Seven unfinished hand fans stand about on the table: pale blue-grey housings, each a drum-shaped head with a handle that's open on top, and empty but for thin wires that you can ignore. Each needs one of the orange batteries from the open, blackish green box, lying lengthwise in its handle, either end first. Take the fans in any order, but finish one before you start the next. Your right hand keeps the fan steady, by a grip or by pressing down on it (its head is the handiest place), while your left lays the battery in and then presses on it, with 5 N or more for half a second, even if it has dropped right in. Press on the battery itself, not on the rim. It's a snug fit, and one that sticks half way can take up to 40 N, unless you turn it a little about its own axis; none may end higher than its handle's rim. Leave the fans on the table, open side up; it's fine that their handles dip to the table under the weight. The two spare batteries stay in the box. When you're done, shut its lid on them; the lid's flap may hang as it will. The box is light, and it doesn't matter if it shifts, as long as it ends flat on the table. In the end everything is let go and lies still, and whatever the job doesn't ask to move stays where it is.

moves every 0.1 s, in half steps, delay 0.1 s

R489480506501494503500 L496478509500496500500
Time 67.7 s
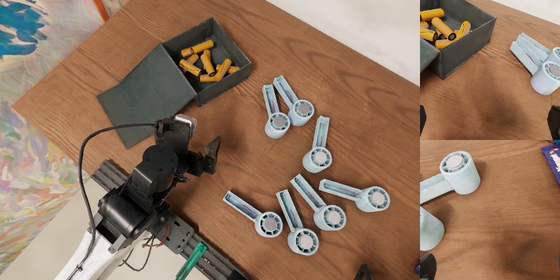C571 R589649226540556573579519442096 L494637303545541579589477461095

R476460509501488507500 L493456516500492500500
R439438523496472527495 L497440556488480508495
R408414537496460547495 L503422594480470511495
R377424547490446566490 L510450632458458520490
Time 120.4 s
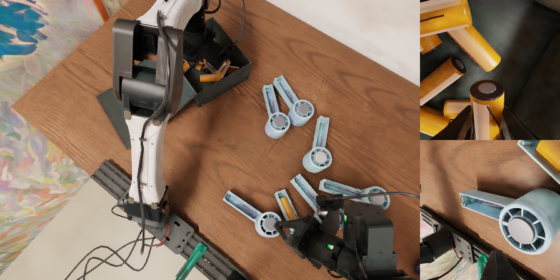C571 R535646253444573538559568457000 L488654361499600499440498420020

L508468506510502498490
L503486503
hold
hold
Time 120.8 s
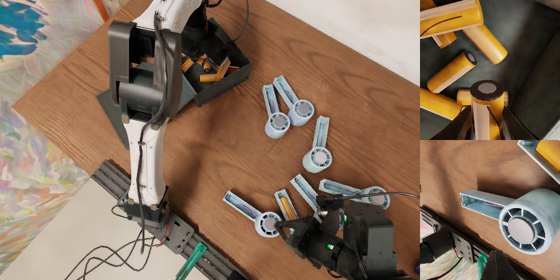C571 R535646253444573538559568457000 L490650362500600504439503421020

hold
L500488496498500499490
L501474489
L509458456493498497490
L520446423488496492490
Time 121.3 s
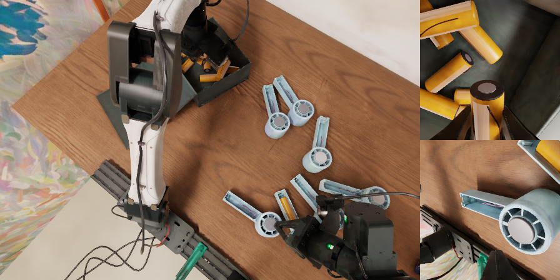C571 R535646253444573538559568457000 L489648360499600501439501421020

L534450382487496485490
L546472352483494479490
L550494334480492477490
L552506333478492477490
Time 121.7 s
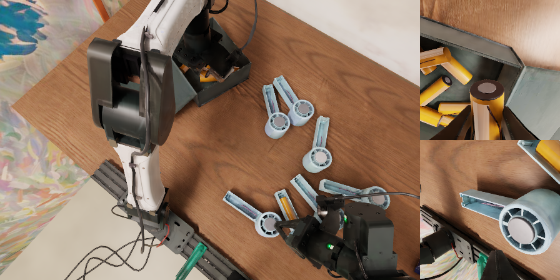C571 R535646253444573538559568457000 L493638342504600497438500421020

L552508333478492477490
L552506333479490475490
L552506333478490477490
L552508333476488476490
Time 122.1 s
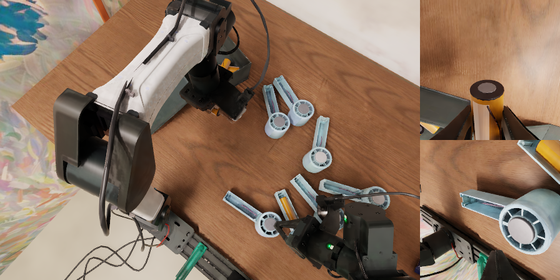C571 R535646253444573538559568457000 L500636314513599491438501422020

L550510332473488477490
L549510329471486478490
L548512337472486480490
L546514345471484482490
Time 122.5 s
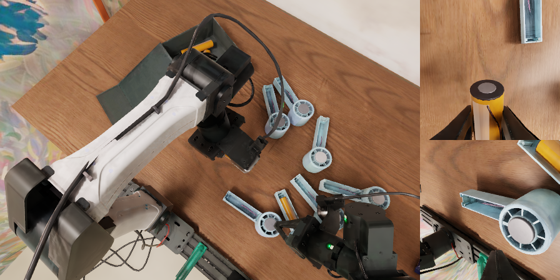C571 R535646253444573538559568457000 L508635288525596485436505423020

L542532370470482489490
L537550389469480495490
L525568430472480503490
L516576461476482509490
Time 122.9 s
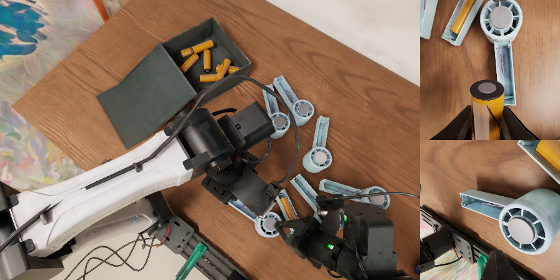C571 R535646253444573538559568457000 L517638269537591481437509423020

L506564481480486511490
L499554484482492511490
L494538484485496509490
L494530484488498508490
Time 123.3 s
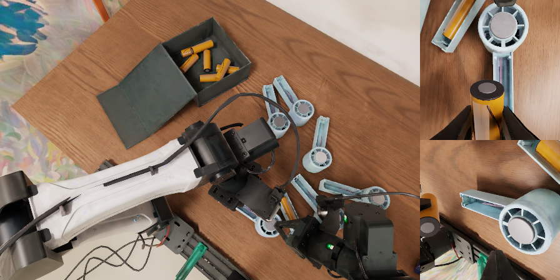C571 R535646253444573538559568457000 L519645267537591480442506419020

L494524484488498508490
L494524484488498508490
L493524486488498508490
L493524486488498508490
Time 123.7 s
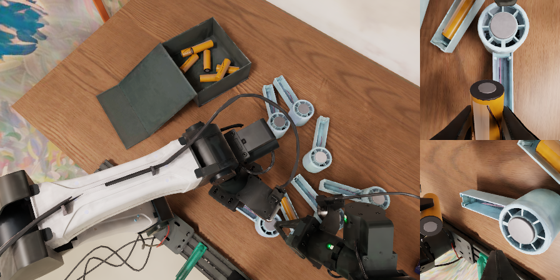C571 R535646253444573538559568457000 L519645267537591479442505419020

L493524486488498508490
L493524486488498508490
L493524486489498506490
L493524486489498506490
L493518486490500507490
L496514489491500505490
